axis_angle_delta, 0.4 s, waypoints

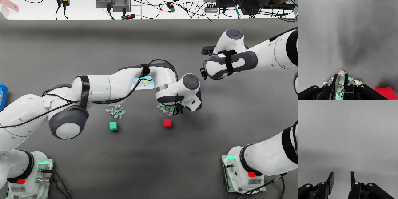R 460 -401 84, 0 0 -100, 13 -99 0, 35. L 301 -207 44, 10 1 -99, -99 1 -10, 17. Camera -80 -29 1024, 40 -3 -92, -3 -100 2

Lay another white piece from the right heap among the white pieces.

right position: 0.0 0.0 0.0; rotation: 0.49 0.26 -0.83 0.1; gripper: 3.5
left position: 5.9 14.7 0.6; rotation: -0.15 0.09 0.99 23.9; gripper: 1.6
